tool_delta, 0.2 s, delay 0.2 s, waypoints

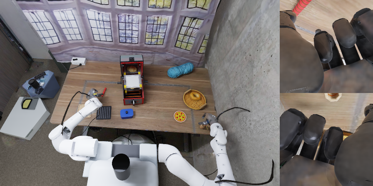R 532 1243 486, -16 99 3, -65 -8 -76, 54, tips -50 -133 238, -48 -199 239, -15 -137 142, 7 -135 145, 23 -142 130. L -339 1270 757, 33 85 41, -87 10 48, 43, tips -40 138 232, -40 193 233, -12 139 145, 10 140 147, 28 145 133. Camera 1350, 2 86 52, 100 -2 0

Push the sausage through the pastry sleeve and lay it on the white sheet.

R521498502503505499508t499501500i499498500 L502505502496503501499
